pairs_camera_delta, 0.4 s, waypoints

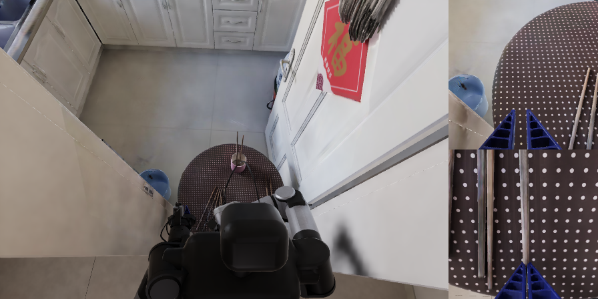R 10 417 1217, 1 39 92, 100 -3 0, 4. L -192 279 1169, -2 -53 85, 100 -2 0, 13. Camera 1314, -1 -39 -92

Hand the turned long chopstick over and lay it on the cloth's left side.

R: position x=-1 y=-11 z=-22 rotation rx=+0.1 ry=-0.2 rz=+0.1 grip=-4 | L: rotation rx=+0.1 ry=+0.1 rz=+0.1 grip=-1
